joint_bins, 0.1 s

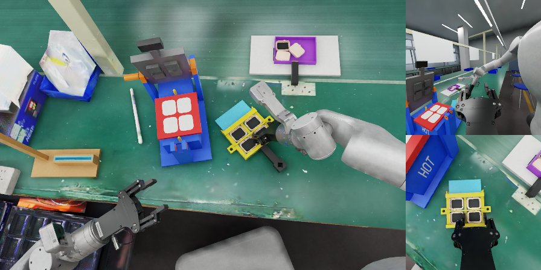R joints 24 64 -49 -113 86 43 -30, 421 -233 34, 48 18 -86, 33 -94 -1, 52. L joints -22 73 62 -114 -68 -39 -43, 282 68 282, 16 -95 25, -99 -17 0, 49. Camera 142 -60 857, 37 0 -93, -31 -94 -12

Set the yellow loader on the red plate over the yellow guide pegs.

128 129 128 127 129 128 128 214 128 128 128 128 128 128 128 181
